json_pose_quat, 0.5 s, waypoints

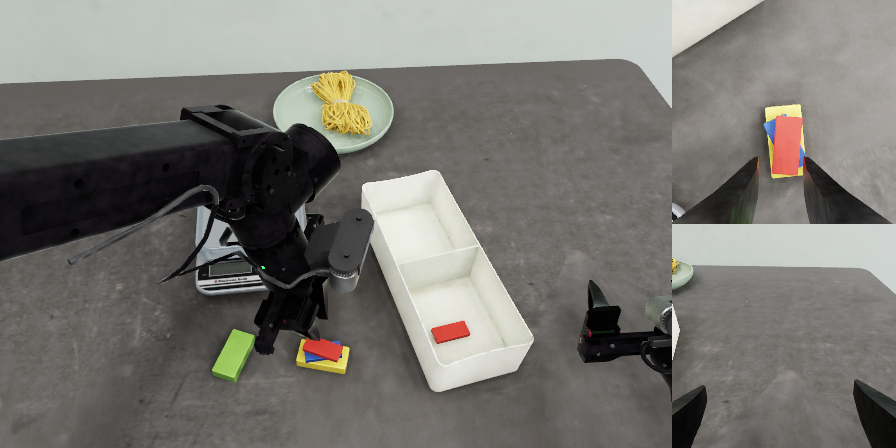R 234 -321 109, 96 -7 -28, -6 -100 4, 88. L 251 20 71, -13 -28 -95, -93 38 2, 26. Camera -73 29 609, 65 -6 -76, -10 -100 0
{"right": {"position": [0.234, -0.321, 0.109], "rotation": [0.033, 0.798, -0.011, 0.601], "gripper": 0.088}, "left": {"position": [0.251, 0.020, 0.071], "rotation": [0.134, 0.552, -0.819, 0.078], "gripper": 0.026}}

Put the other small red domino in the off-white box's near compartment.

{"left": {"position": [0.246, 0.024, 0.073], "rotation": [0.146, 0.528, -0.832, 0.083], "gripper": 0.025}}
